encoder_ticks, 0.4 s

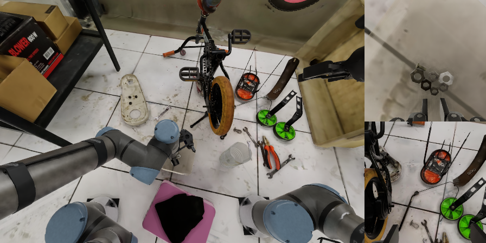R joints -72 -53 -111 -78 83 15, 373 -386 423, 48 2 -87, 1 -100 -2, 88. L joints -119 -91 -139 -40 90 35, 250 41 19, 0 0 -100, -90 -44 0, 19. Camera 67 7 743, 45 -3 -89, -1 -100 3
1228,1441,787,1164,2988,2219,88,695,1017,464,1591,3077,2442,19

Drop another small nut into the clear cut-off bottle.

1228,1441,787,1164,2988,2219,88,688,1005,470,1596,3077,2436,18
